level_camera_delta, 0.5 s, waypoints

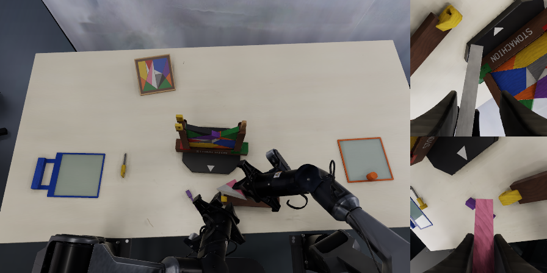R 87 769 156, -63 78 8, 59 54 -60, 16. L 38 764 118, 15 68 72, -70 -44 56, 35. Camera 907, -1 93 37, 100 1 0

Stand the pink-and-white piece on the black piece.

R500500500500500500484 L508522513505510512499
